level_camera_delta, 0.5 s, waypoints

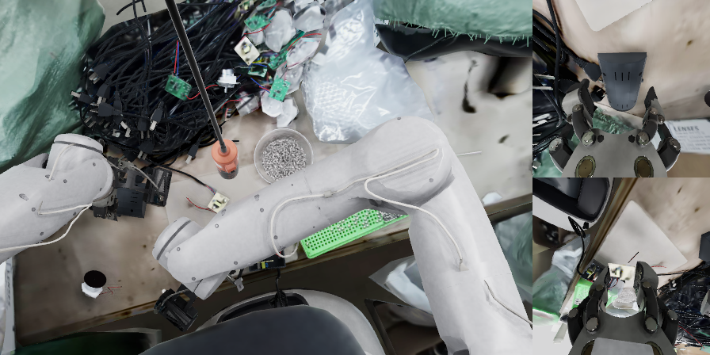R -99 972 11, 0 100 0, -79 0 61, 42. L -296 1025 138, 0 100 0, -15 0 -99, 90. Camera 1054, 0 99 16, 100 0 0

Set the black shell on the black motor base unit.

R500483502500501500458 L500508499500500500499
